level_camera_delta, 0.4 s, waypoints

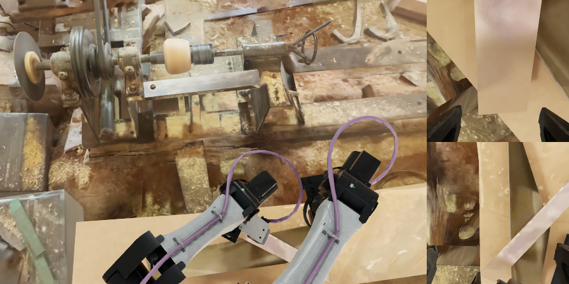R 238 808 139, 5 100 7, 16 6 -99, 90. L 47 934 137, -3 100 1, -46 -1 -89, 63. Camera 1011, 0 93 36, 100 0 0

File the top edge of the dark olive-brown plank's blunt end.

R499499500500499501500 L497522498499500501499
